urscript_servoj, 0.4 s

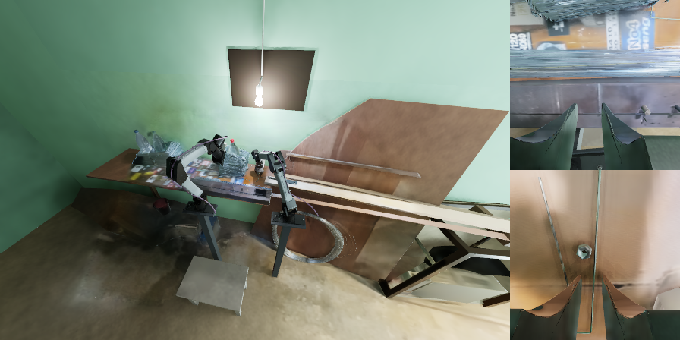R joints 33 133 105 -44 14 37, 421 -59 17, 38 -5 -93, -11 -99 1, 20. L joints -25 70 73 -61 -11 -16, 254 215 228, 55 -5 -83, -10 -100 0, 24. Camera -632 -168 934, 77 11 -63, 14 -99 0
servoj([0.5846, 2.3179, 1.8239, -0.7728, 0.2496, 0.6463]) # right
rq_move(196) # right
servoj([-0.4384, 1.2140, 1.2814, -1.0711, -0.1858, -0.2852]) # left
rq_move(185) # left

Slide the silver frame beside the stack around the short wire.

servoj([0.5801, 2.3237, 1.8375, -0.7890, 0.2452, 0.6574]) # right
rq_move(255) # right
rq_move(186) # left
